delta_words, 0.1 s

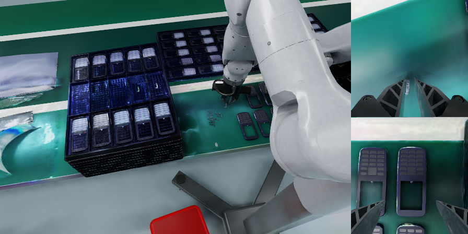R 388 704 594, -4 97 25, 99 0 17, 65. L 205 750 567, 1 100 5, 99 0 -17, 12. Camera 762, -1 83 56, 100 1 0

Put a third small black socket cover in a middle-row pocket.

R right 0 open 1 L away 1 tipaway 0 close 1
